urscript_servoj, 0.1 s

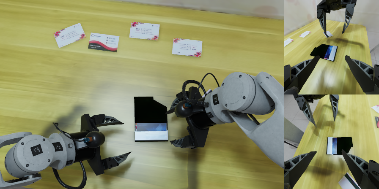R joints -54 -32 33 -109 12 28 70, 281 -89 97, -21 52 -83, 98 17 -14, 81. L joints 71 -18 -15 -130 -38 13 1, 240 29 89, 32 -72 -61, -91 -41 0, 81. Camera 154 -29 967, 23 3 -97, 12 -99 0
servoj([-0.9501, -0.5666, 0.5700, -1.9035, 0.2103, 0.4859, 1.2195]) # right
rq_move(4) # right
servoj([1.2375, -0.3121, -0.2597, -2.2630, -0.6604, 0.2216, 0.0177]) # left
rq_move(4) # left

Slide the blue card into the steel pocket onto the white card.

servoj([-0.9555, -0.5527, 0.5808, -1.9010, 0.2223, 0.4712, 1.2179]) # right
rq_move(0) # right
servoj([1.2371, -0.2920, -0.2637, -2.2790, -0.6659, 0.2117, 0.0134]) # left
rq_move(0) # left
